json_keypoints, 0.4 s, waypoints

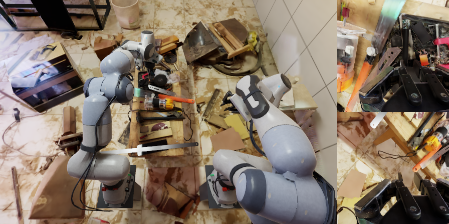R 338 -295 252, 17 44 -88, 65 62 44, 30. L 676 140 76, -21 1 -98, 93 30 -20, 24. Camera -164 11 1118, 48 0 -88, 0 -100 0
{"right": {"points": [317.9, -347.5, 357.3, 322.1, -310.2, 240.7, 354.7, -279.2, 262.4]}, "left": {"points": [701.5, 138.5, 193.3, 696.8, 146.8, 71.7, 655.4, 133.5, 80.5]}}

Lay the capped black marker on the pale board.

{"right": {"points": [317.9, -347.4, 357.3, 321.9, -310.3, 240.5, 354.6, -279.1, 262.4]}, "left": {"points": [704.2, 134.4, 158.0, 693.0, 140.8, 36.7, 652.6, 128.6, 47.6]}}
